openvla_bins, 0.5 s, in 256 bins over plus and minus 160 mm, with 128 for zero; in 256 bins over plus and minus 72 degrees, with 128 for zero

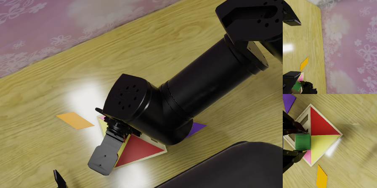R -30 63 1065, -1 16 99, -89 -45 6, 41. L -216 158 875, -25 -69 68, 95 -30 4, 107. Camera 1080, 0 -16 -99

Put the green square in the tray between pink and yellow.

128 128 127 128 128 128 133 128 128 128 128 128 128 255
